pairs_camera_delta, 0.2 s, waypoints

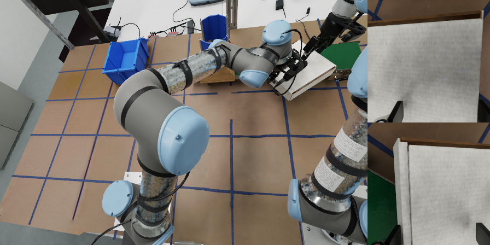R 538 -277 804, -11 57 81, -87 34 -36, 88. L 424 -206 808, 51 20 84, -72 64 29, 88. Camera 859, -22 -41 -89

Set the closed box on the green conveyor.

R: position x=+9 y=-16 z=+7 rotation rx=-0.8 ry=-1.0 rz=-1.0 grip=-1 | L: position x=+18 y=-18 z=-1 rotation rx=-0.2 ry=-0.8 rz=-2.9 grip=-1
